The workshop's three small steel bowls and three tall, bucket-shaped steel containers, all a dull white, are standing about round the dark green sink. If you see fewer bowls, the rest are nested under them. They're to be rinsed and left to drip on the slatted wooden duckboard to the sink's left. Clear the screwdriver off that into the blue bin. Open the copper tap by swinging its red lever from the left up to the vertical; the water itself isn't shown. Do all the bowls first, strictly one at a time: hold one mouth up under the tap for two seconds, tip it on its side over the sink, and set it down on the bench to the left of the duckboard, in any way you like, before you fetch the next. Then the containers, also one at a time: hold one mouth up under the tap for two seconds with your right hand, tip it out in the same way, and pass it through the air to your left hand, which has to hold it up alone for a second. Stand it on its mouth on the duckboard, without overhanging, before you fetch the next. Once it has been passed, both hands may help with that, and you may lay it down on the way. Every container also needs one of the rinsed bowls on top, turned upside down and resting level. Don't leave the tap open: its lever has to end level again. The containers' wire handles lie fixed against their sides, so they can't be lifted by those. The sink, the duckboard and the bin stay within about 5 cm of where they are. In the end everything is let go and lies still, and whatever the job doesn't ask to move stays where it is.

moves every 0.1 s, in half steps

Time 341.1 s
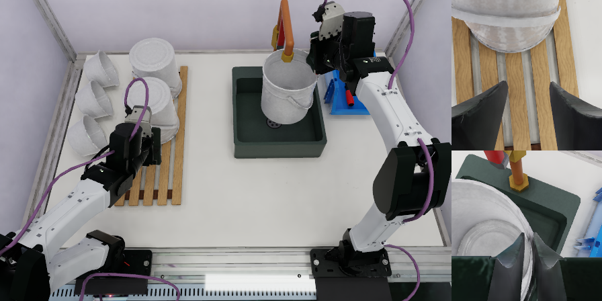C561 R552672416466548581592501539008 L444706371510554584599502487039

L530452488500520500500
L530450488502520499500
L532450488503520501500
L532452488503522501500
L531452486501522502500
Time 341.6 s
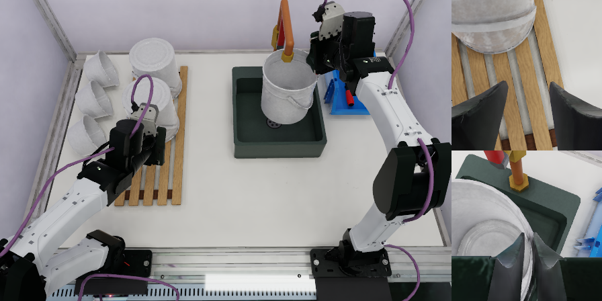C561 R552672416466548581592501539008 L449702369519555581597502476039

L529450487502520499500
L531450486502520499500
L531450486502522499500
L531450486502522499500
L531450486502522499500
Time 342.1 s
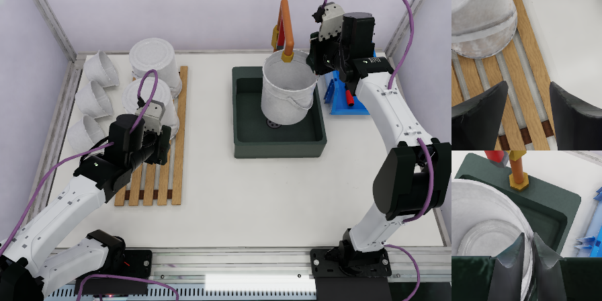C561 R552673416466549580592501539008 L454696367527556578594503465039

R500498500503500501493 L532450483502522499500
R498498501504498500493 L532450483502522499500
R497498497512496497493 L532450483502522499500
R493492494518494496493 L529452482502520499500
R490486492525492493493 L529454482500520500500
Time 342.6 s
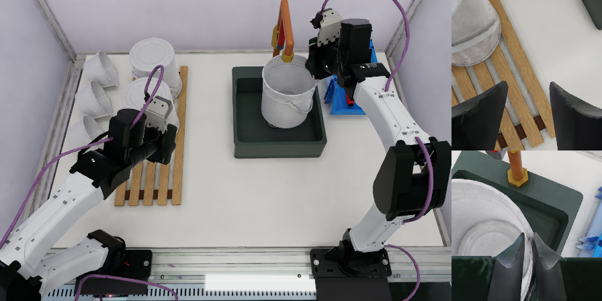C561 R552678415466549580592499540008 L459691364536557574589503455039

R489470490533490491493 L529454482500522500500
R485454491542488491493 L530454484500522500500
R480446494547486492493 L532458483500522500500
R475446494549484491493 L531460481498522501500
R472448496548484489493 L531460481498522501500
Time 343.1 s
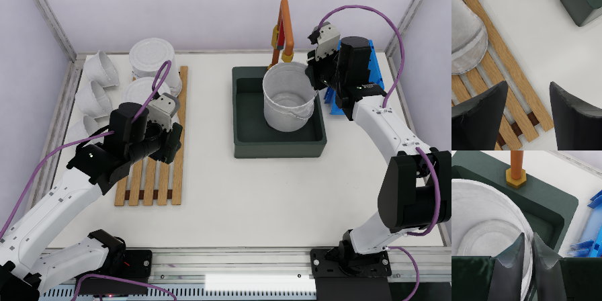C561 R552680412464539585589488543008 L464685362543557569584503445039

R471448494548484489493 L531458481500522500500
R472448493548484489493 L530458479500522500500
R472444491548484489493 L530458479500522500500
R473442490550484488493 L528458480500522500500
R472440491550484488493 L529458482500522500500
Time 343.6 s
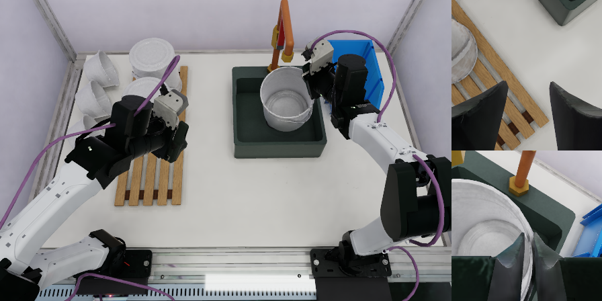C561 R549681410460526588585475546008 L469680360550558564577503436039

R471438489551484487493 L530458479498522501500
R472438487551484487493 L530458479498522501500
R471438485551486485493 L529458478500522500500
R472436482551486485493 L528460476500522500500
R472432482552488485493 L528460476500522500500
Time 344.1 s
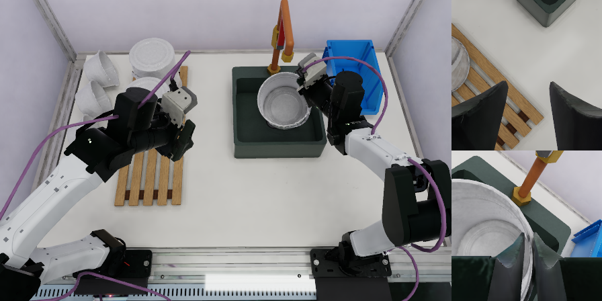C561 R545682407454515588579460547008 L474674357557559557569503428039

R472432478554488484493 L529458478498522501500
R475430474555490481493 L528460478498522501500
R473430466558490478493 L528460478497522499500
R471426461561490474493 L527462477497522499500
R471420452563492469493 L528460474497524499500
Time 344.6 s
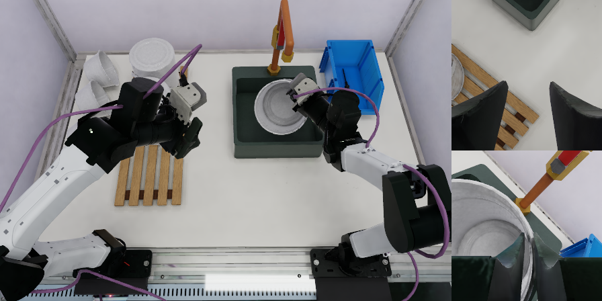C561 R541681401449503586569443544008 L478669355562561550561503421039

R472416445563494464493 L528460474500524500500
R477410436562500458493 L528460474500524500500
R482408431560506454493 L528460474498524501500
R492414435557516452493 L528460474497522499500
R504424441550524451493 L528460474497522499500
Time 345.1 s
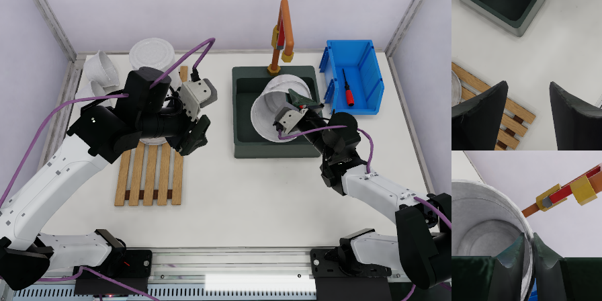C561 R535673388443493582553421531008 L483664353566561543552503415039

R516448458542532448493 L524462471497522499500
R523468474534536445493 L524462471497524499500
R524488495530538442493 L524462471497524499500
R525498511528540441493 L524464471497524499500
R519508531530538440493 L526462470498524501500
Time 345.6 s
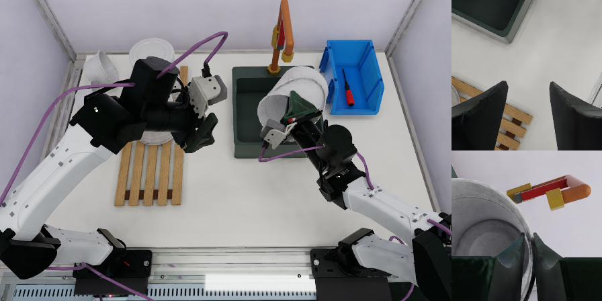C561 R535668382452492587529405507007 L488658350571562534542502409039

R509512544528534441493 L524464471498522501500
R508502541525526453493 L517470475497518499500
R503482534525518464493 L511478477497516499500
R498454529529512473493 L506482480497512499500
R495446531531510477493 L507478481497512499500
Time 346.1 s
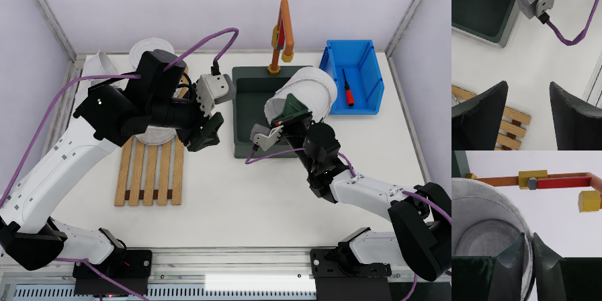C561 R535678388459502591506400505007 L491656348572563529535502406039

R494448534528510480493 L508478483499512498500
R495442531527510483493 L508480483499510498500
R496436530526510486493 L507482481499510498500
R497436528527510487493 L507482481498510496500
R496440528527508487493 L506480484498508496500
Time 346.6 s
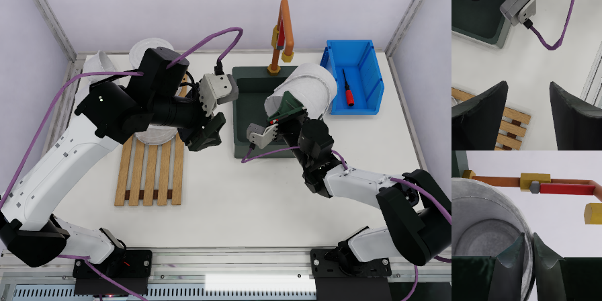C561 R534680392460504592496400503007 L492655347573564526532502405039

R497444528525508486493 L507480486498508496500
R499444522524508489493 L505482487498508496500
R500438520523508492493 L505482487498508496500
R501436517523508494493 L503484488499506498500
R503438516522508496493 L503484488499506498500
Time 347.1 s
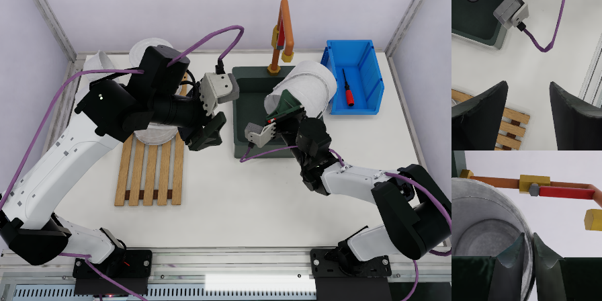C561 R533680393460504592493400502007 L493654347573564525531501405039

R502442514522508496493 L502486490
R502444514520508495493 L500494491
R501446513520506495493 L500500496
R501458506514504498493
R501478502510502498493
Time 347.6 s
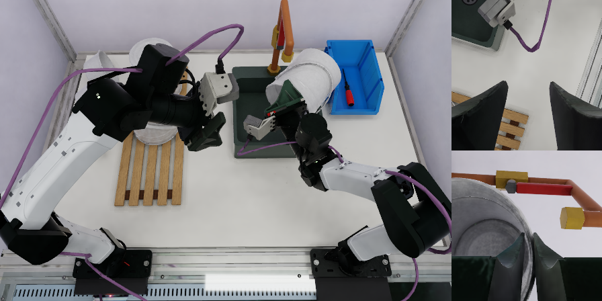C561 R534673395464496593492401492007 L493652345574563523529501404039

hold
R497508499
R497512497
R497514497
R497512497
R497512497
R497512497
R497512497
R497512499
R499510498
